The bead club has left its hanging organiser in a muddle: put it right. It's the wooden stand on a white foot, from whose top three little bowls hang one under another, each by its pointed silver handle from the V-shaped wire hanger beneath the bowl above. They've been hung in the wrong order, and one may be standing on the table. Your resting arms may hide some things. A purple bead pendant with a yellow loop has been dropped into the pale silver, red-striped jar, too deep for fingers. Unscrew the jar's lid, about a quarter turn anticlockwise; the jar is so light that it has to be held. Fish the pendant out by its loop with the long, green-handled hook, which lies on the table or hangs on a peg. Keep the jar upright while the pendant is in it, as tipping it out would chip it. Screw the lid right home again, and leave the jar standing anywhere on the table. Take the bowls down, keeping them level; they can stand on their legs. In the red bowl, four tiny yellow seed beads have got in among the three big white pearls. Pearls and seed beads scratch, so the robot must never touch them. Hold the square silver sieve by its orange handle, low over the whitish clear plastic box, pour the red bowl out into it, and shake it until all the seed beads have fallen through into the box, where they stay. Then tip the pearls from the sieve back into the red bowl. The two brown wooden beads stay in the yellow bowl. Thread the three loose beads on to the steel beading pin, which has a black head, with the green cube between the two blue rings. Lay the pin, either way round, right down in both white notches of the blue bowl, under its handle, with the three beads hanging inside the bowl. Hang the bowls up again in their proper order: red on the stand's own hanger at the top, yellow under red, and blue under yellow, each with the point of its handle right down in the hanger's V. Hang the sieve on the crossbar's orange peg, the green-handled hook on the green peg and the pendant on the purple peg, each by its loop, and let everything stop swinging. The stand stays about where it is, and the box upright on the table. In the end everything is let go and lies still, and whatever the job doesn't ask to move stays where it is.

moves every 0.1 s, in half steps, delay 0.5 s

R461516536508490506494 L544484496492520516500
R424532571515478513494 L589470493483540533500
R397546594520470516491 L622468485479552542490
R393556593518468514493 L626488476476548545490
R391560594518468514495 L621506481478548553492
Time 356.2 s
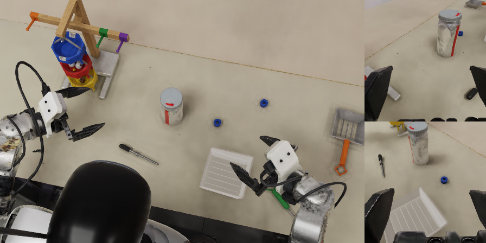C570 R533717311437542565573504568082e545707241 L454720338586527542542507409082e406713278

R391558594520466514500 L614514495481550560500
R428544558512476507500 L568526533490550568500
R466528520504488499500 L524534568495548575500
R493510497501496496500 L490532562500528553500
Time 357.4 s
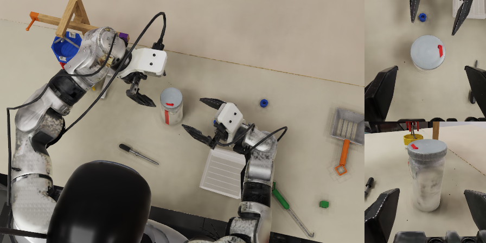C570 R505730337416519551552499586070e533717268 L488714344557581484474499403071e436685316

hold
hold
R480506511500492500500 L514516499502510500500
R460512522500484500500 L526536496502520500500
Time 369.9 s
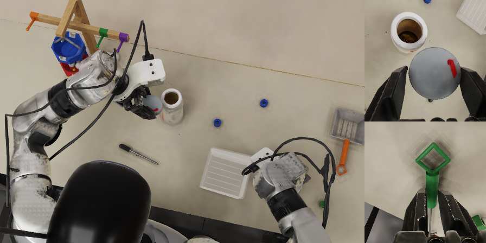C570 R557748290511598485582499557011e552689260 L485716335548587494521482404050e434686315

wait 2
R497468505504500501490 L480494509511484479490
R492438510508502500490 L457488518523470460490
R470412546538504505490 L442472522532460445490
R448408576566504511490 L445454528541460441490
R435402600586506517490 L466458522532474460490
R434390610593508519490 L486464518522488480490
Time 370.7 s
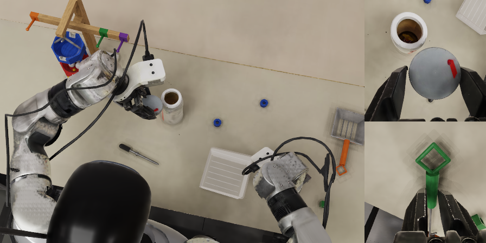C570 R557747290512598486582499557011e553688259 L485717335550586496522483404050e430690313

R430388611592510523490 L500476508509498496490
R425392600585508529490 L499494502
R409400594577506539490 Le485486497
R413400593573510540490 Le481484496
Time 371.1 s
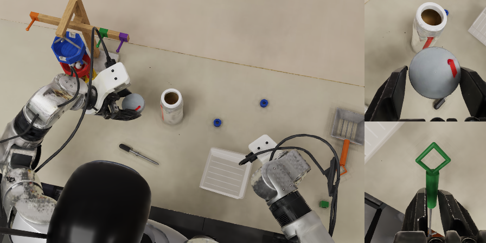C570 R550733300506599514584487553011e553687257 L474716338571567522540488409050e420702306

R407406584566512544490
R401414577561514547490 L505502497
R393422567550518548490
R390424563544520547490e446532558
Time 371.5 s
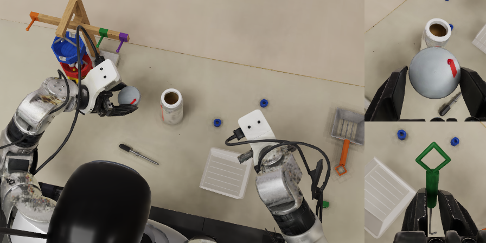C570 R537715319494577563589476538011e551693261 L474713340572564526541491409050e418703304

R380436555533522545490e432524561 Le482484494
R374444550529524544490 Le480482494
R399486532520516534490
R447524521512514518490 L503498497
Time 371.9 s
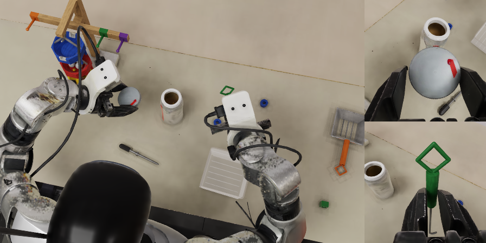C570 R518697336484541590598494520011e540704274 L474713339572565525540491409050e416701304

R481528509507508504490
R484508504506502501490
R489496498
R489496496
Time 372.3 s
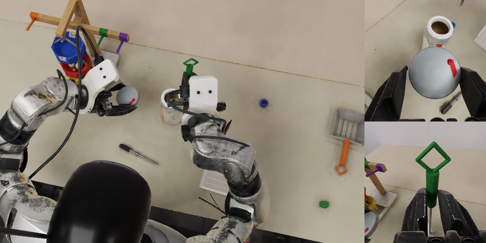C570 R499690343485524596598516511011e531709281 L474713339572565525540490409050e415699304

R489496496
R489498498
R493498497
R496498499
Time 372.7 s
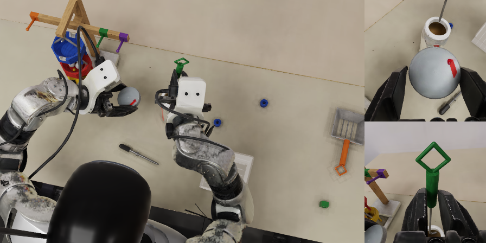C570 R498694345491521597598517506011e526713281 L474713339572565525541491409050e415699304

hold
hold
hold
hold
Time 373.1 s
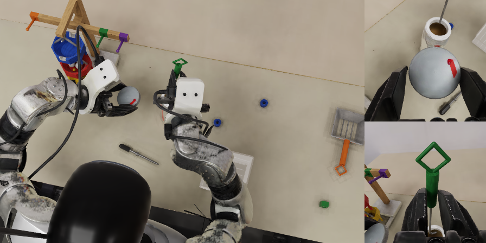C570 R497694345490521597598517506011e525714281 L474713339572565526541491409050e414699304

R504512499
R508526498502500501490
R508540500503500503490
R506542501503500505490
R496536501
R487532499
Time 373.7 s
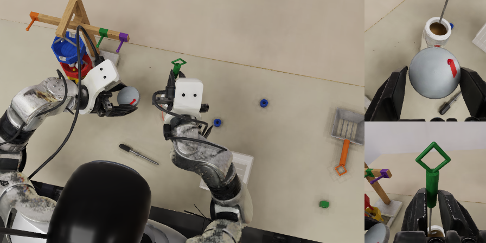C570 R497694345489521597598517507011e525714279 L474713339572565526541491409050e414699304

R484530500501500498490
R485536499
R490538500501502494490
R492538500503502493490
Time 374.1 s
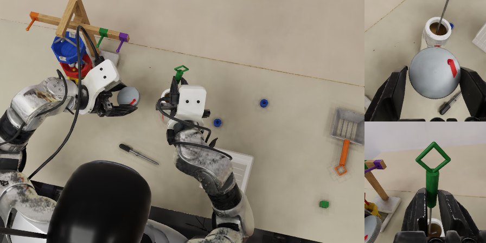C570 R498702344489520597598520507011e526718274 L474713339572565526541491409050e414699304

R494524499
R498512500
R500502500500500492490
R500502500500500482490
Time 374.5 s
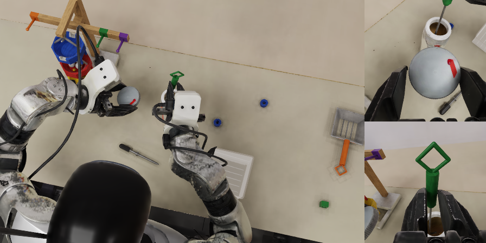C570 R496708344489520597598519507011e525720270 L474713339572565526541491409050e414699304

R500502498500502475490
R498500499502502473490
R498500499502500481490
R500500498502500489490
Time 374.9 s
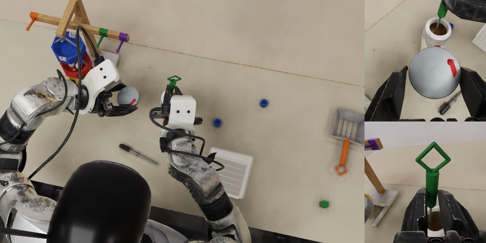C570 R495710344490518598598516507011e525721269 L474713339572565526541491409050e414699304

R501492498
R500480498501500496490
R500466498
R498456499500496498490
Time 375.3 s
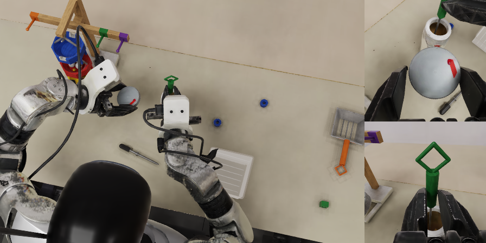C570 R494710344492519598600502508011e525720271 L474713339572565526541491409050e414699304

R499446496498494500490
R501438498498492500490
R501434496498490500490
R501434496496488501490
